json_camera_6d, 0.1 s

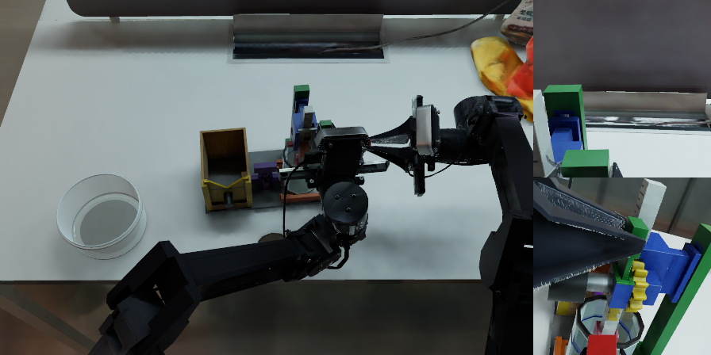R 181 -56 813, -99 -2 15, 6 -96 29, 12. L 99 -76 788, -10 -87 48, 100 -9 5, 18. Camera 852, 0 -51 -86
{"right": {"position": [0.181, -0.056, 0.813], "rotation": [-0.136, -0.292, -0.947, 0.065, -0.956, 0.285], "gripper": 0.012}, "left": {"position": [0.099, -0.076, 0.788], "rotation": [0.001, -0.487, -0.873, 0.995, -0.086, 0.048], "gripper": 0.018}}

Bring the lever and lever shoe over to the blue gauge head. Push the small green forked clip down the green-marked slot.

{"right": {"position": [0.181, -0.056, 0.813], "rotation": [-0.138, -0.290, -0.947, 0.064, -0.957, 0.284], "gripper": 0.000}, "left": {"position": [0.099, -0.077, 0.787], "rotation": [0.009, -0.489, -0.872, 0.995, -0.081, 0.056], "gripper": 0.000}}
